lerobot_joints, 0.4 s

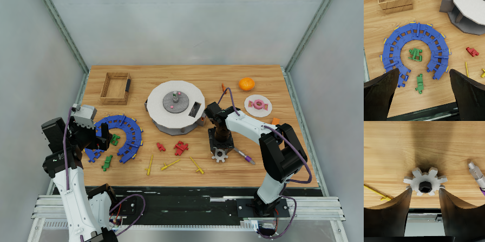R joints 31 99 65 -54 0 27, 224 -148 35, 0 0 -100, 7 -100 0, 47. L joints 26 41 50 -48 33 25, 224 328 214, 82 -19 -55, -23 -97 -1, 87. Camera -142 -3 941, 50 2 -86, 2 -100 -2
{"right_j1.pos": 30.6, "right_j2.pos": 99.3, "right_j3.pos": 64.7, "right_j4.pos": -54.0, "right_j5.pos": -0.2, "right_j6.pos": 27.2, "right_grip.pos": 54, "left_j1.pos": 26.4, "left_j2.pos": 41.3, "left_j3.pos": 49.9, "left_j4.pos": -48.1, "left_j5.pos": 32.8, "left_j6.pos": 24.8, "left_grip.pos": 100}

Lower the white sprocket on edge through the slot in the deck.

{"right_j1.pos": 30.5, "right_j2.pos": 99.1, "right_j3.pos": 63.3, "right_j4.pos": -52.8, "right_j5.pos": -0.4, "right_j6.pos": 27.3, "right_grip.pos": 53, "left_j1.pos": 26.4, "left_j2.pos": 41.3, "left_j3.pos": 49.9, "left_j4.pos": -48.1, "left_j5.pos": 32.8, "left_j6.pos": 24.8, "left_grip.pos": 100}
